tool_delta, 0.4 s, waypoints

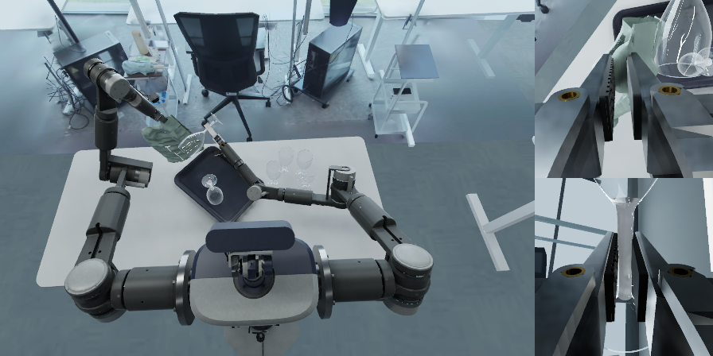R -239 929 740, -64 -31 70, -2 -91 -42, 8. L -386 815 694, 14 93 33, 71 14 -69, 8. Camera 1313, 0 88 48, 100 0 0

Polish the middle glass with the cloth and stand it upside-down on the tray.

R500501500500500501492 L500500500500500500492
